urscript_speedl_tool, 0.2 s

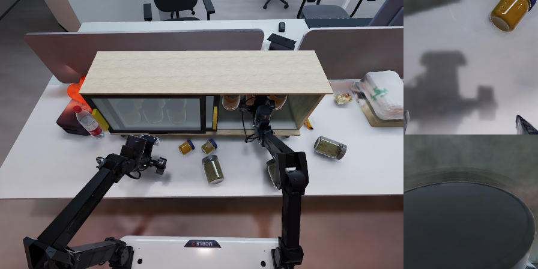R 249 728 668, 1 7 100, 100 1 -1, 87. L -213 736 329, 15 88 45, 96 -1 -30, 88. Camera 891, -1 85 52, 100 1 0

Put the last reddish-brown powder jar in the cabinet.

speedl(in_tool([0.017, -0.002, -0.017, 0.02, 0.06, 0.01]), a=5) # right
rq_move(0) # right
speedl(in_tool([0.000, 0.000, 0.000, 0.00, 0.00, 0.00]), a=5) # left
rq_move(0) # left
